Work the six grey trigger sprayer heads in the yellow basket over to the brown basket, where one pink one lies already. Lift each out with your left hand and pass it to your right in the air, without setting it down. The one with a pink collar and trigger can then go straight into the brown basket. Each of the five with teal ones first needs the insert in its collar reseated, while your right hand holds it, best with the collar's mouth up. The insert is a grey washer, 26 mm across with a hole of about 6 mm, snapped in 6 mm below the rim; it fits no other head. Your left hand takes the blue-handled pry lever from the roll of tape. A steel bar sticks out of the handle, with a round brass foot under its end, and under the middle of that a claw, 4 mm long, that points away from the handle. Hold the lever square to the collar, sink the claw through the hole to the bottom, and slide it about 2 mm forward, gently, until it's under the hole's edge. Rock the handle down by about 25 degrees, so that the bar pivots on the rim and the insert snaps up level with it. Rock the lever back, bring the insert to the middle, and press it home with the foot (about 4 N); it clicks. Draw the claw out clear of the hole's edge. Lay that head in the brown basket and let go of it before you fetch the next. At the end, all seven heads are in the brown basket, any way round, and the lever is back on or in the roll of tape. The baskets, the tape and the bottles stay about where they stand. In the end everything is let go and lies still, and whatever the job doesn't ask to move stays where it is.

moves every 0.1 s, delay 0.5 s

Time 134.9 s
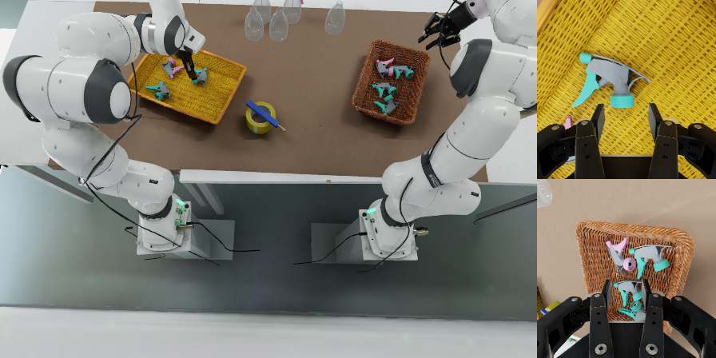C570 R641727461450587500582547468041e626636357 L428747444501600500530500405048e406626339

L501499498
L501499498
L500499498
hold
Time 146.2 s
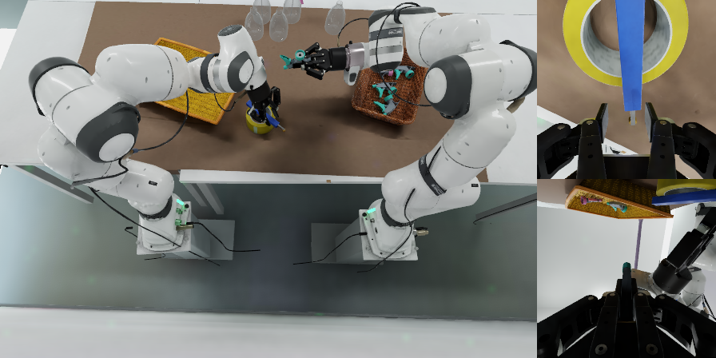C570 R522716430400504491509506401014e608632351 L505743391535590475568494573041e415626328

R499490497 L500502502
R499492498 L499502502
R500495498 L498501501
R500497499 L497500501
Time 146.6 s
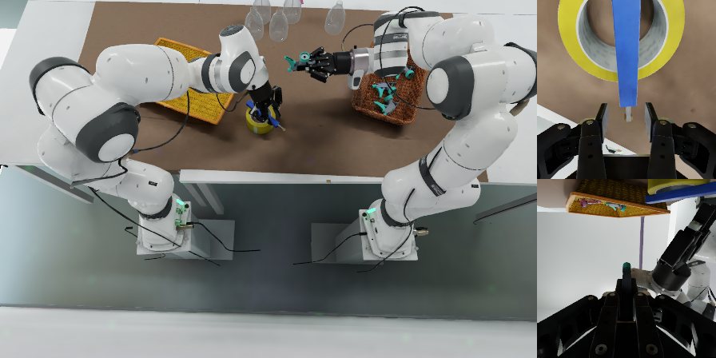C570 R525717429400503493507500400014e609631350 L506743391536590476567494574041e415626328

L497500501
L498499501
L498499500
hold
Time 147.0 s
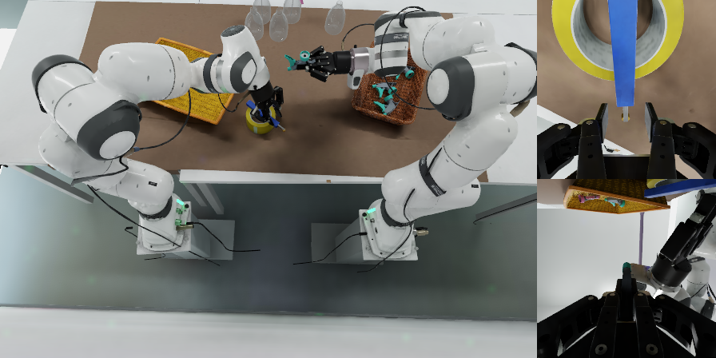C570 R525715428400501493507500400014e609631349 L507743391536590475566494575041e416626330

hold
hold
hold
L498503500499499500500
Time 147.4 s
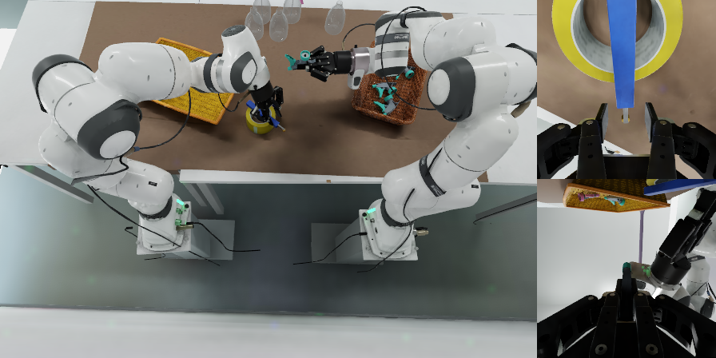C570 R525714428400500493507500400014e609631349 L507743392535590475566494575041e416626330

L499507499497499500500
L499511499496499500500
L499515499494498500500
L499515500494498500500
L500514501495499500500
L501509502496499499500
L502505503
L502502503
